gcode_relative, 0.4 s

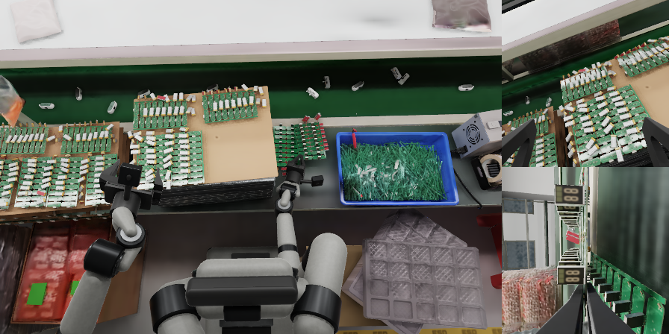R 481 -190 74, 91 -30 -28, -30 -3 -95, 3. L 273 266 555, 92 0 -39, -12 -95 -28, 89. Camera 21 -21 1337, 31 2 -95, 2 -100 -1

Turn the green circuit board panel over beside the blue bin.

T1 G91 G1 X0.8 Y-4.8 Z-4.8 A0.5 B-0.1 C-0.7 S0.0
